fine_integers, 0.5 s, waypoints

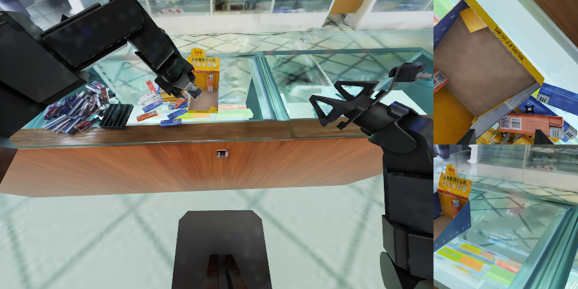R 511 -261 197, 85 52 -8, 53 -85 0, 99. L 605 126 125, 33 -20 -92, -62 69 -37, 36. Base. Camera 221 28 438, 50 -1 -87, -1 -100 0
51102,-26074,19733,-19940,-5624,-18318,9931,60528,12556,12484,-10574,26666,-4518,3629,0,0,0

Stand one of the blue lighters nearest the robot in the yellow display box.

51106,-26078,19723,-19941,-5621,-18317,9923,58163,19672,11991,-19283,25919,-7755,3584,-11,16,-1
